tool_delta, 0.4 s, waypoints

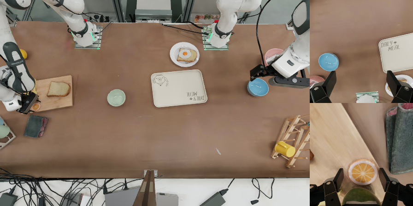R -791 1010 322, -1 100 0, -35 0 -94, 72. L 478 612 319, 3 100 4, -99 3 13, 88. Camera 1035, 1 95 33, 100 -1 0

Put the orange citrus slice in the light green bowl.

R500500506500500500501
